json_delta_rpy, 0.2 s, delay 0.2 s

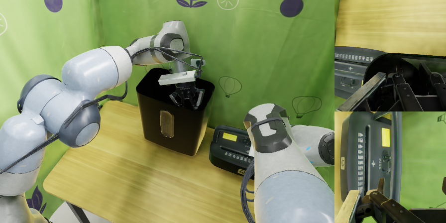R 554 -313 314, 63 29 -72, 75 4 67, 84. L 578 -33 282, -35 -38 -86, -13 93 -35, 31. Camera -84 -211 1001, 64 27 -72, 39 -92 0

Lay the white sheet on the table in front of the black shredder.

{"right": {"grip": 0.96}, "left": {"position": {"x": 0.1, "y": 0.4, "z": 0.4}, "grip": 0.36}}
